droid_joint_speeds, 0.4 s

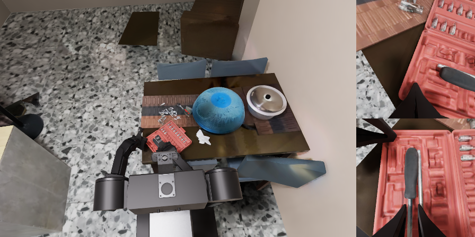R joints -7 0 39 -95 -3 -5 63, 371 54 37, 50 34 -80, 56 -83 0, 15. L joints 9 -17 -11 85 28 -28 -49, 447 154 31, 53 -50 -68, -58 -80 13, 0. Camera -176 -41 1226, 54 -2 -84, -7 -100 -2

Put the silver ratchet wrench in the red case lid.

[-0.32, 0.13, -0.20, -0.01, -0.29, 0.16, 0.24, 0.76, 0.00, 0.00, 0.00, 0.00, 0.00, 0.00, 0.00, 1.00]
